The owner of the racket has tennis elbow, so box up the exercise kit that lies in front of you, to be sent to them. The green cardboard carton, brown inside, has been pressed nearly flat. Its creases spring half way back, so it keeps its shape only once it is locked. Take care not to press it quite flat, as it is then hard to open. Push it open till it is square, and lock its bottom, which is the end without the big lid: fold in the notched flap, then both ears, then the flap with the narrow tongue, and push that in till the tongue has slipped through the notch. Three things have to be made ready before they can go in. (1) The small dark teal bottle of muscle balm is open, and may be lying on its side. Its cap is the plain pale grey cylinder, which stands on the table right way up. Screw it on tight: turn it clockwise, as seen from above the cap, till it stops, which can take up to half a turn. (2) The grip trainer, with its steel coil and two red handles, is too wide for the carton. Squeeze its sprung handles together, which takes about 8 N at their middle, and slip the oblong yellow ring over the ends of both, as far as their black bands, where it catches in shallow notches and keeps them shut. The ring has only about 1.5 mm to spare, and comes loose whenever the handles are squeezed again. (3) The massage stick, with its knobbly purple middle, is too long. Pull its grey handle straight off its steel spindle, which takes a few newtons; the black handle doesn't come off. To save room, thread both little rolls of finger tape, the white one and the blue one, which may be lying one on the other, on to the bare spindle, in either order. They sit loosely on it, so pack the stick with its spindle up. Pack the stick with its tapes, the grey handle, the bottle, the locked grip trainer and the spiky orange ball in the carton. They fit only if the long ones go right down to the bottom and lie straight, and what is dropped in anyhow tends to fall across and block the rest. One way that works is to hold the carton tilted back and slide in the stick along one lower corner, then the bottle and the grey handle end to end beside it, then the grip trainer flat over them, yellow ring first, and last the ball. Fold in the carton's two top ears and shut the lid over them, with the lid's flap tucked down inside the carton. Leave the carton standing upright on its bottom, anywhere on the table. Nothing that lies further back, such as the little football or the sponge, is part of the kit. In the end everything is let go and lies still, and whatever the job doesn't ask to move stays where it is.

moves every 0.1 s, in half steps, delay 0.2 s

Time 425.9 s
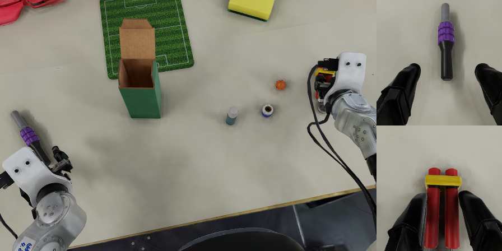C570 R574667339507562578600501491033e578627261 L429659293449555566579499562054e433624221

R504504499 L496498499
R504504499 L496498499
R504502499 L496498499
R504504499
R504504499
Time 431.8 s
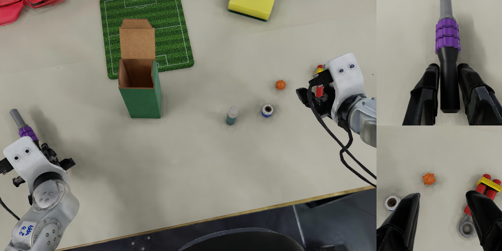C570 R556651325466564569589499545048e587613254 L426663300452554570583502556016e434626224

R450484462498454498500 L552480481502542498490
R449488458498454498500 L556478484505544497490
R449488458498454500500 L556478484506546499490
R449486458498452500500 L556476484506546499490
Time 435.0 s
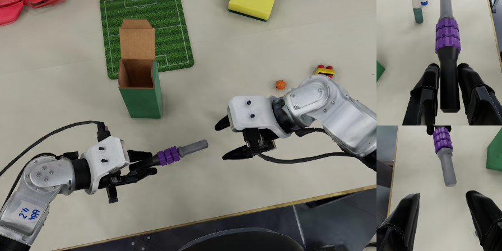C570 R513640293427567484480501598048e577612268 L485650287585547524527499404016e433620233

L510496502500510498490
L506496501
L502496500
L502494502
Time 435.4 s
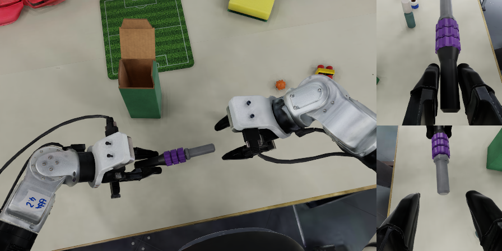C570 R513640293427567484480501598048e577612268 L486650287586547517520499402016e435621236

L502494502
L502494502
L504494503
L504494503
L504494503
L502492502
L502492502
L502494502
L502494502
L502494502
L502494502
L502494502
L502494502
L502492502
L502494502
L502494500
L502494500
L502494500
L502494500
L502494500
L502496500
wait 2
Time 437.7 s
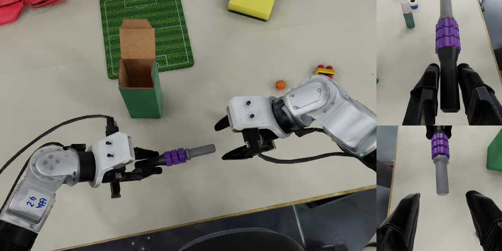C570 R513640293427567484480501598048e576613269 L486650287587547517520498402016e435621236

hold
R486512497500498502500
R474522495
R472526495
R486520497
R489518496500500500500
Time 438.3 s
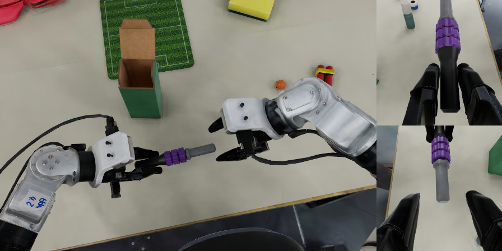C570 R509642293426565484479501598048e575614269 L486649287587546517520498402016e435621236

R489516496
R487516495
R489514496
R489514496498498500500
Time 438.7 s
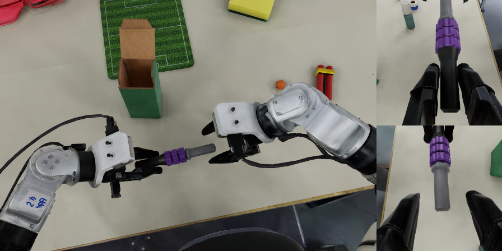C570 R507644292426565484479501598048e574616270 L486649287587546517520498402016e435621236

R489514496
R490514498
R494508499
R498504500
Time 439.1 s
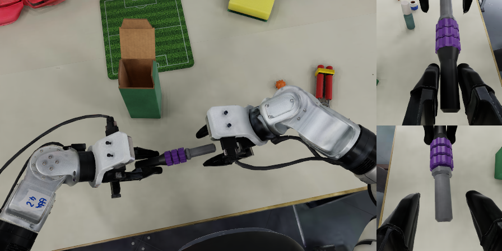C570 R505647292426565482478501598048e572617271 L486649287587546517520498402016e435621236

hold
hold
R500502498502500502460
R500502498500500502460
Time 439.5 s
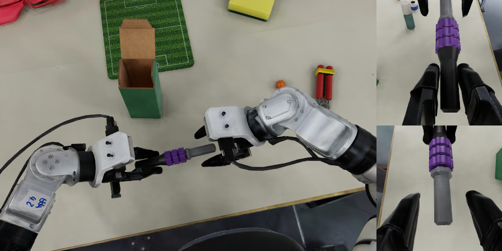C570 R505647292426565483478501598048e572618271 L486649287587546517520498402016e435621236

R500500498500498500467
R500498500500500500486
R500498502502500500486
R500498500500500500486
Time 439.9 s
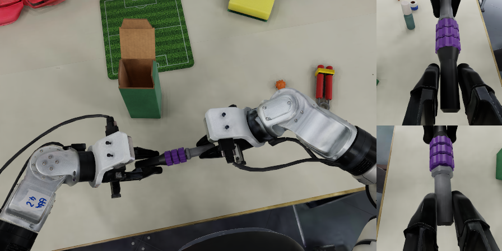C570 R504647292426565483478501598016e572618271 L486649287587546517520499402016e435621236

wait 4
R514498503
R529498506
R539496509
R547498511 L496502501
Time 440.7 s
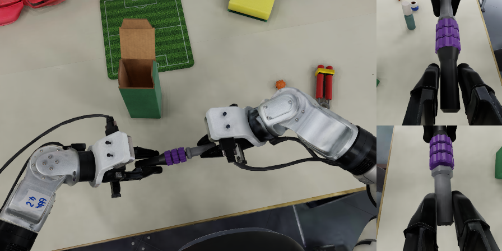C570 R506647292426565483477500597016e573618270 L487649287587545517520499402016e435621236

R552502514 L490506500
R560506517497506495490 L486510499497498506490
R568524517497524493490 L482510497491494492490
R576540518495540493490 L481510494488492477490
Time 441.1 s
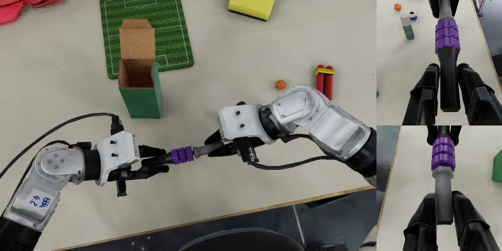C570 R508645292423561480473497596016e576617268 L490647287589542517518501402016e435622236

R500500500500500500490 L500500500500500500490
R500500500500500500490 L500500500500500500490
R499498496 L510502500501502506490
R520512492496506497490 L505512493
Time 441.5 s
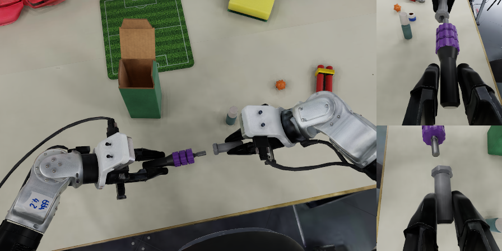C570 R515648294423563488484499599016e580616264 L489648287591538517520497402016e436624236

L501508496
L500506498
L500506498
L500506498
